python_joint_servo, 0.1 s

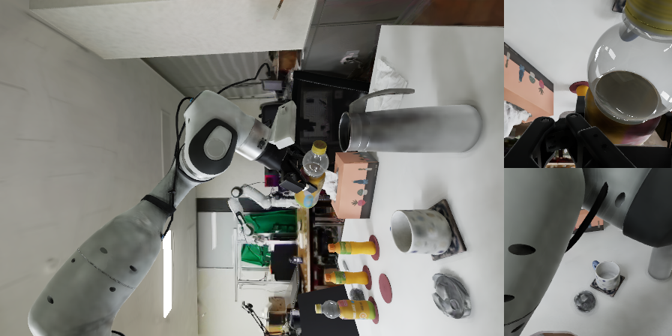R joints -53 43 28 -83 18 103 -113, 605 -222 276, 4 63 -78, -97 20 12, 61. Camera 102 -614 386, 81 58 7, 5 6 -100
arm.servo_j([-0.925, 0.751, 0.481, -1.455, 0.312, 1.796, -1.968])
arm.gripper.move(0.061)

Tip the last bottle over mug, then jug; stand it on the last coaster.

arm.servo_j([-0.809, 0.610, 0.435, -1.650, 0.161, 1.959, -1.871])
arm.gripper.move(0.021)
